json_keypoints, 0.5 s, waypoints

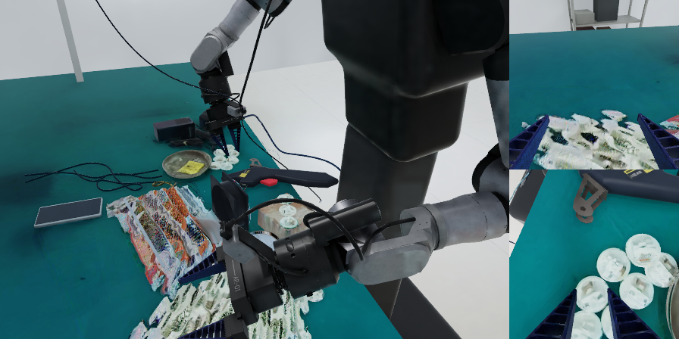R 191 -417 12, -17 47 -86, 94 34 0, 37. L 442 210 125, 95 -16 -28, -17 -99 1, 103. Camera 465 609 611, -27 -80 -53, -95 32 0
{"right": {"points": [211.0, -473.7, 115.4, 164.0, -426.6, 11.6, 217.5, -407.3, 11.7]}, "left": {"points": [328.5, 229.2, 158.8, 431.8, 148.9, 126.0, 452.2, 270.6, 124.3]}}

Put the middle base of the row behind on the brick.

{"right": {"points": [197.3, -439.2, 192.2, 152.4, -392.6, 88.2, 198.6, -374.4, 88.2]}}
